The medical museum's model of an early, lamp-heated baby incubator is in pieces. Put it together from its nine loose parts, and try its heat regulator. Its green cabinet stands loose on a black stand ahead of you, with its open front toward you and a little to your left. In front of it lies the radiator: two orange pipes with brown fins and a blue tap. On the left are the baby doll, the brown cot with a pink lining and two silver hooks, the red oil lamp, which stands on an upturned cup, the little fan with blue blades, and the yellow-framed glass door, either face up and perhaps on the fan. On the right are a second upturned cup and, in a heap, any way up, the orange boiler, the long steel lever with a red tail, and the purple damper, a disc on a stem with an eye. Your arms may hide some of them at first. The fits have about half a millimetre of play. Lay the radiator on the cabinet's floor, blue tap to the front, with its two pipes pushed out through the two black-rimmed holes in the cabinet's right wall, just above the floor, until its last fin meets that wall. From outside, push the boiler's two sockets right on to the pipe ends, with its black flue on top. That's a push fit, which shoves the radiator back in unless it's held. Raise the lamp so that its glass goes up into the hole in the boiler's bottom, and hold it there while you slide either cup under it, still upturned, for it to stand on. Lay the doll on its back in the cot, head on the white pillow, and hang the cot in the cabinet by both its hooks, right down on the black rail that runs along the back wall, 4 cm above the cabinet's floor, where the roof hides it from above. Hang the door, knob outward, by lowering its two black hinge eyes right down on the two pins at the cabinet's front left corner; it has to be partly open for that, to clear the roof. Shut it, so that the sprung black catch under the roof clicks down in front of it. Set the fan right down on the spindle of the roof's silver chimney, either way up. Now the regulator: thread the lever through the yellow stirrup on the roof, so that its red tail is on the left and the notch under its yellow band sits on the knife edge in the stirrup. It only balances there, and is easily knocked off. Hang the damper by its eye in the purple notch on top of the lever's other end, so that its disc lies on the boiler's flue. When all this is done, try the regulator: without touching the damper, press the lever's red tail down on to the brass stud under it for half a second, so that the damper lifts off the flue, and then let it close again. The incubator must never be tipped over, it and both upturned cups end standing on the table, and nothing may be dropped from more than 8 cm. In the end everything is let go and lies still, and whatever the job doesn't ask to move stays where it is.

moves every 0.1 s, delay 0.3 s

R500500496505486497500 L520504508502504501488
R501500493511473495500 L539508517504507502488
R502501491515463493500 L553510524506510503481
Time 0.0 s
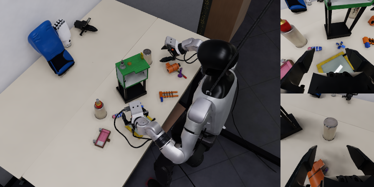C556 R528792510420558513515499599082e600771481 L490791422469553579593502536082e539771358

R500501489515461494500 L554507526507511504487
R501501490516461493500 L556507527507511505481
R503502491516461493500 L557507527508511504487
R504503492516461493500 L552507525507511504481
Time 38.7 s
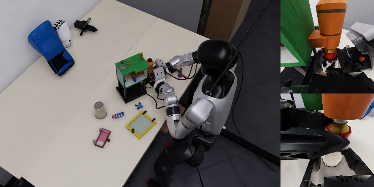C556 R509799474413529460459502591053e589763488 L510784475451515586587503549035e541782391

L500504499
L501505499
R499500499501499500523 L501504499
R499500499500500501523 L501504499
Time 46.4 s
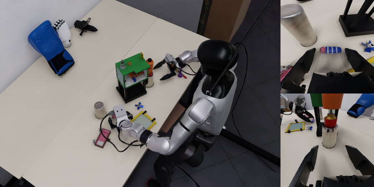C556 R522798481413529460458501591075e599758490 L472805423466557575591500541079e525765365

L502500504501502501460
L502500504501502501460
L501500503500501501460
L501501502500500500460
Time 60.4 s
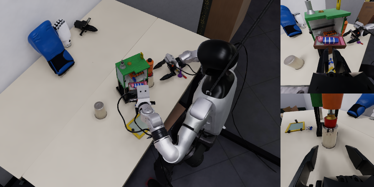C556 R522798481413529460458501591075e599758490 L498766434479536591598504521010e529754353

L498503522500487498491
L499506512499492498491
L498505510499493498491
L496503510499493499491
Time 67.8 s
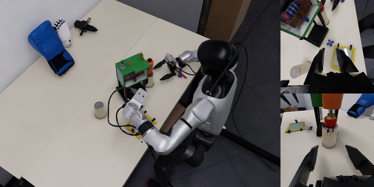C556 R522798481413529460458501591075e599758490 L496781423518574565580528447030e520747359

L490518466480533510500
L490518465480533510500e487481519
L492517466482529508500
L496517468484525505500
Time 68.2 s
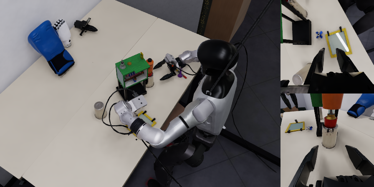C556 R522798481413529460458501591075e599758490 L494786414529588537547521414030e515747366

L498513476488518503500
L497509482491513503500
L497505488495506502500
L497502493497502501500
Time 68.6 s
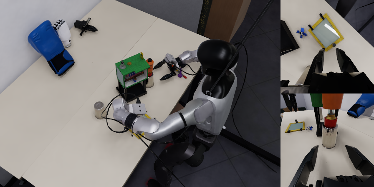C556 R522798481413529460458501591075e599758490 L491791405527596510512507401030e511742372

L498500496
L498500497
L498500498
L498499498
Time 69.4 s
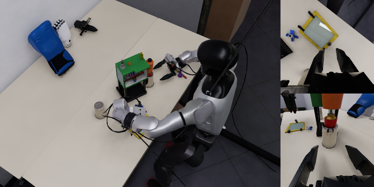C556 R522798481413529460458501591075e599758490 L491793401526597501503500400030e511742374

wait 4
L502515500
L504529500
L503528499
L503524500
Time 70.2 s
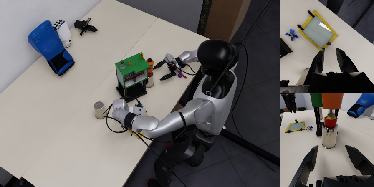C556 R522798481413529460458501591075e599758490 L491793401526597502504501400030e511742374

L504523500e500504504
L505522500e500503504
L503514497
L501507498
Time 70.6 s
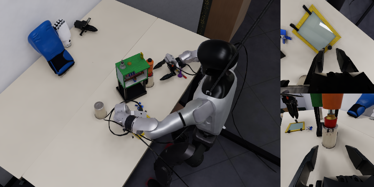C556 R522798481413529460458501591075e599758490 L492802401526597502504501400030e511745375

L500503500
hold
L501501500500502500470
L501501500500502500470
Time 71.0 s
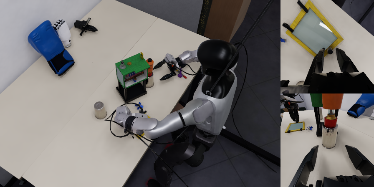C556 R522798481413529460458501591075e599758490 L493806401526597502504501400030e511746375

L501501500500501500483
L500501500499500500488
L500501500499500500488
L500500500500500500488
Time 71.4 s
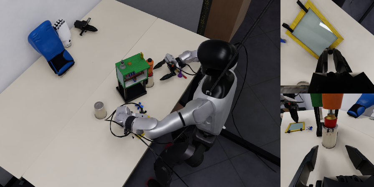C556 R522798481413529460458501591075e599758490 L493806401526597502503501400013e511746375

L500485499
L501470499
L501473501
L502487504
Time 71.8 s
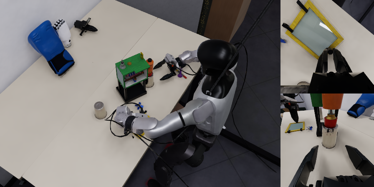C556 R522798481413529460458501591075e599758490 L493806401526597501503500400013e511745375

L502497503
L501498503
L501498503
L500498502
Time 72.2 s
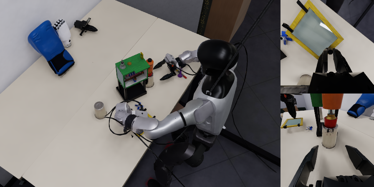C556 R522798481413529460458501591075e599758490 L493799400525597501503500400013e511742373

L500498502
hold
hold
hold
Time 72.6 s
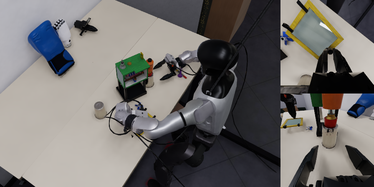C556 R522798481413529460458501591075e599758490 L493799401526597501503500400013e511742373

hold
L505493503506489492490
L510486507511479484490
L513482510515471477490
L514481511516469476490
L514481512517469475490
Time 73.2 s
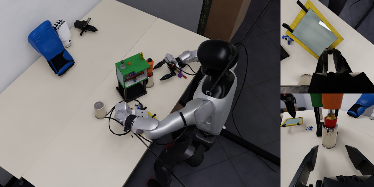C556 R522798481413529460458501591075e599758490 L494797402530595507509504400013e511742372

L513479511517469476490
L514479514518469476490e510493481
L512478513518469476490e512490479
L514481512517470475490
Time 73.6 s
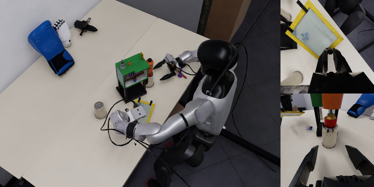C556 R522798481413529460458501591075e599758490 L499791405547580537547513413013e514742367

L514482512517470474490
L513480512517470475490
L512479514517470474490
L511477516516472473490
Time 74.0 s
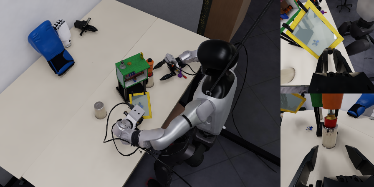C556 R522798481413529460458501591075e599758490 L503783409546556569578511439013e518739360

L510476519516473471490
L509475523516476468490
L508475525516478466490
L507474527516480465490
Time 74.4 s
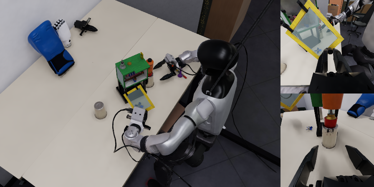C556 R522798481413529460458501591075e599758490 L506776413530528591595493470013e523735354

L507475527516481464490
L508475529516482464490
L508476529516482465490
L509483530512485475490
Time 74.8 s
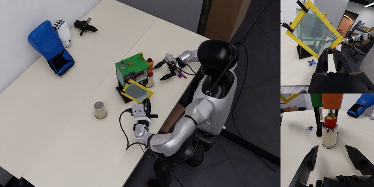C556 R522798481413529460458501591075e599758490 L508766423510500600591460491013e525734353

L507481532509488489490
L506479533506491502490
L510494528502492501490e500538509
L509503519501494502490e503534508
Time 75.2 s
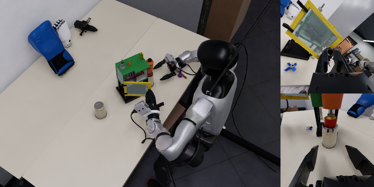C556 R522798481413529460458501591075e599758490 L509761432483487598569428503013e527741351

L508507513501497502490
L508509508
L508509505
L508506503
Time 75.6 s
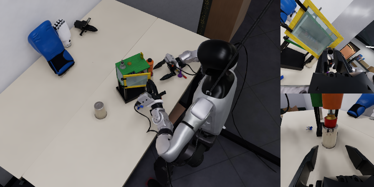C556 R522798481413529460458501591075e599758490 L509759441472483594569428507013e526752354

L508502502
L508500502
L508500502
L508500502
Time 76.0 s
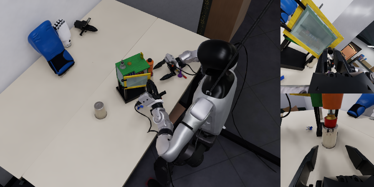C556 R522798481413529460458501591075e599758490 L510761442471483594569428509013e527755356

L508500502
L508500501
L507499501
L505499501
L502499500
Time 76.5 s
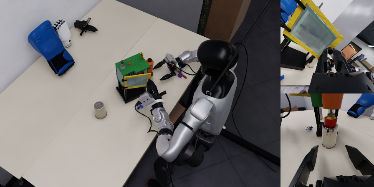C556 R522798481413529460458501591075e599758490 L510761442471484594570429509013e527756356

L496499499
L496499498
L496500499
L497500499
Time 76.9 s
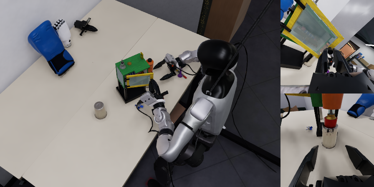C556 R522798481413529460458501591075e599758490 L513761443475483595570429506013e527756356

L498501499
hold
L499502500495503500490
L500502500491508500490
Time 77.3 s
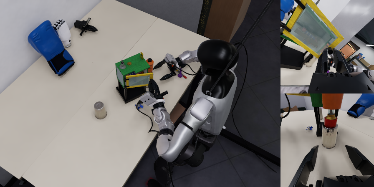C556 R522798481413529460458501591075e599758490 L512761443474483595570429506013e527755356

L501501501493507499490
L501500501497504498490
hold
hold
hold
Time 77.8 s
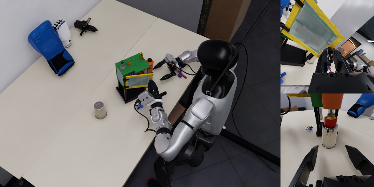C556 R522798481413529460458501591075e599758490 L512762442479490597571430508013e525751355

hold
hold
hold
L502499500
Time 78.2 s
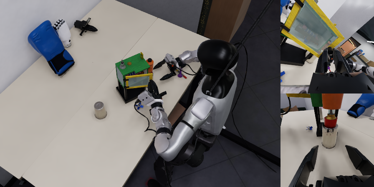C556 R522798481413529460458501591075e599758490 L512762443480491597570429508013e525751355

L503499500
L503499501497503500490
L502500501493506500490
L501501501494505499490
L501502500497502499490
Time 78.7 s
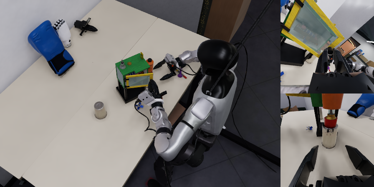C556 R522798481413529460458501591075e599758490 L512762443480491598570429507013e525750355

L500502500
L498501500
L499501500
L499502500
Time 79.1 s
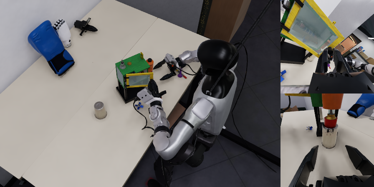C556 R522798481413529460458501591075e599758490 L512761443485496599570429508013e524747355

hold
hold
hold
hold
hold
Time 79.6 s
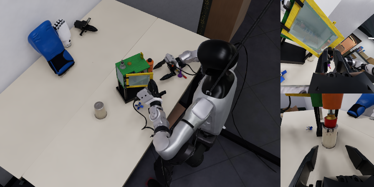C556 R522798481413529460458501591075e599758490 L512762443485496599571430508013e524747355

hold
L500501500
L500502500500500499490
L500503500
L500503500
L500503500500500499490
L500503500
L500504500500501498490
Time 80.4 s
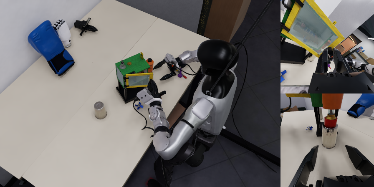C556 R522798481413529460458501591075e599758490 L512762443485496599570429508013e524748355

L500504500
L500505500500500498490e504508498
L500503500e504508498
L499502500
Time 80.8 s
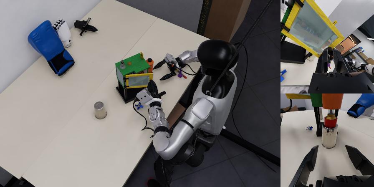C556 R522798481413529460458501591075e599758490 L512763443485496599569428508013e524748355

hold
hold
hold
L500500500499500501514
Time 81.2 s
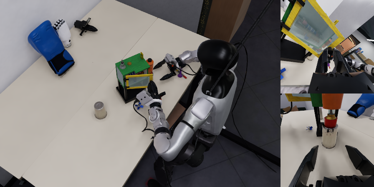C556 R522798481413529460458501591075e599758490 L512764443485496599568427507013e525750354

hold
L500502500
L501503500499500500491
L500505500499500500491
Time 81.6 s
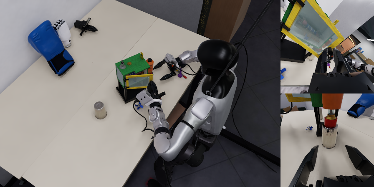C556 R522798481413529460458501591075e599758490 L512764443485496599568427508019e525750354

L501506500499500500495
L502504500500501500483
L502503500500501499483
L502502500500501499488
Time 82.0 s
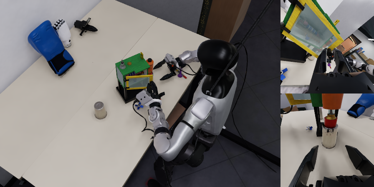C556 R522798481413529460458501591075e599758490 L511765443484497599568428509017e525750355

L501502500500500499488
L502502500499500499488
L501502503499497499490
L501502506499495499490
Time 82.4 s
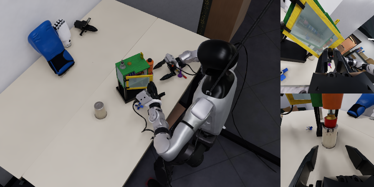C556 R522798481413529460458501591075e599758490 L511765443484497599569428508013e525751355

L501502506500494499490e505516503
L501502506499494500490e506517503
L500501507499493500490
L500501507499494500490
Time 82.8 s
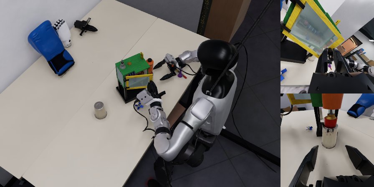C556 R522798481413529460458501591075e599758490 L511765444480496598568427511013e525753355

L500501507499494500490
L500501507499493500490
L500501506499494500490
L500501507499493500490
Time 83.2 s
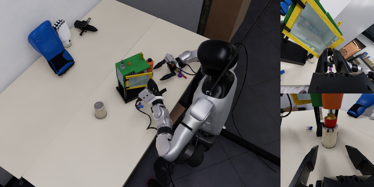C556 R522798481413529460458501591075e599758490 L511765447472496596566427516013e527759357

L500501507499493500490
L500501507500494500490
L499501506499494500490
L499501507499493500490
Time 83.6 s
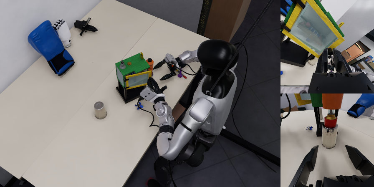C556 R522798481413529460458501591075e599758490 L510765449464497593565427522013e528763360

L499501507499494500490
L499502507500493501490
L499502507499493501490
L499501506499494500490
